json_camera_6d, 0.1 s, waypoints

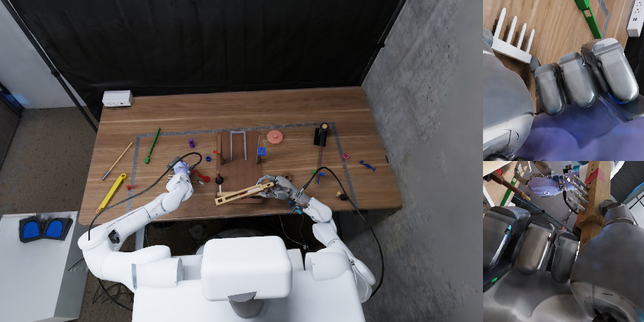R 72 116 1215, -95 27 -17, 32 83 -46, 26, tips -60 -148 236, -58 -183 236, -27 -148 136, -6 -149 133, 15 -156 127. L -314 83 1405, -65 38 65, 1 -86 51, 49, tips -58 144 231, -59 205 231, -23 156 128, -4 159 124, 14 165 116. Camera 1304, 0 -48 -87
{"right": {"position": [0.072, 0.116, 1.215], "rotation": [-0.017, 0.494, 0.869, 0.323, 0.825, -0.463], "gripper": 0.026, "thumb": [-0.060, -0.148, 0.236], "index": [-0.058, -0.183, 0.236], "middle": [-0.027, -0.148, 0.136], "ring": [-0.006, -0.149, 0.133], "little": [0.015, -0.156, 0.127]}, "left": {"position": [-0.314, 0.083, 1.405], "rotation": [-0.757, -0.343, -0.557, 0.013, -0.859, 0.512], "gripper": 0.049, "thumb": [-0.058, 0.144, 0.231], "index": [-0.059, 0.205, 0.231], "middle": [-0.023, 0.156, 0.128], "ring": [-0.004, 0.159, 0.124], "little": [0.014, 0.165, 0.116]}}

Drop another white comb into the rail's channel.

{"right": {"position": [0.073, 0.116, 1.215], "rotation": [-0.017, 0.494, 0.869, 0.322, 0.825, -0.463], "gripper": 0.000, "thumb": [-0.060, -0.148, 0.236], "index": [-0.058, -0.184, 0.236], "middle": [-0.027, -0.148, 0.137], "ring": [-0.006, -0.149, 0.133], "little": [0.015, -0.156, 0.127]}, "left": {"position": [-0.314, 0.072, 1.401], "rotation": [-0.764, -0.329, -0.555, 0.020, -0.872, 0.489], "gripper": 0.003, "thumb": [-0.058, 0.144, 0.231], "index": [-0.059, 0.205, 0.231], "middle": [-0.023, 0.156, 0.128], "ring": [-0.004, 0.159, 0.124], "little": [0.014, 0.165, 0.116]}}
